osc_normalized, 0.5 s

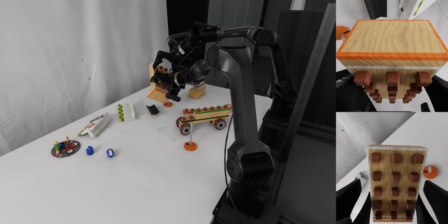R 505 -62 220, 70 7 -71, -43 -75 -50, 99. L 495 -26 162, 88 -26 -40, 44 75 49, 95. Camera -47 715 497, 50 -73 -47, -83 -56 0

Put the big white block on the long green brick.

[0.000, 0.000, 0.000, 0.000, 0.000, 0.000, -1.00, 0.002, 0.003, -0.004, -0.003, 0.001, 0.003, -0.09]
